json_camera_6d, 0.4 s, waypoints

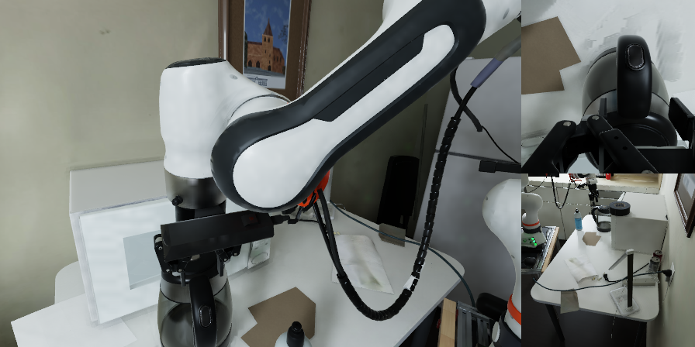R -102 178 444, -9 89 44, -92 10 -38, 62. Camera 551, 4 -95 -30
{"arm": {"position": [-0.102, 0.178, 0.444], "rotation": [0.387, 0.438, -0.811, -0.918, 0.099, -0.385], "gripper": 0.062}}

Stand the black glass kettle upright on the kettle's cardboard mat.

{"arm": {"position": [-0.115, 0.239, 0.481], "rotation": [0.381, 0.447, -0.810, -0.919, 0.088, -0.384], "gripper": 0.061}}
